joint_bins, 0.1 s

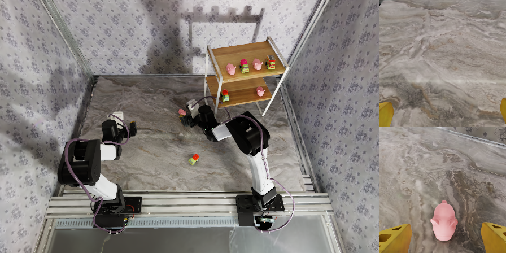R joints 32 124 59 43 -7 -3, 451 7 55, 70 60 -38, 64 -77 -2, 63. L joints 2 90 22 40 1 1, 378 329 70, 87 5 -48, 5 -100 -1, 93. Camera -167 0 959, 51 -1 -86, -1 -100 0

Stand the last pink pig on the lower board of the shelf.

128 132 131 129 128 128 176 128 128 128 128 128 128 255
